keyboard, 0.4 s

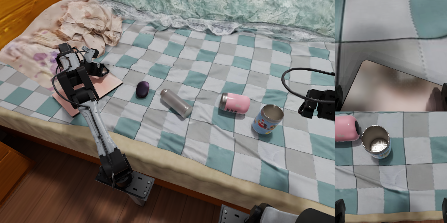R 398 395 265, 16 88 44, 94 1 -34, 98. L -380 678 765, 39 68 62, 90 -15 -41, 98. Camera 699, -1 82 58, 100 1 0

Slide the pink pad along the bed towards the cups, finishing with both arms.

L> d19 r1 s24 k1 e7
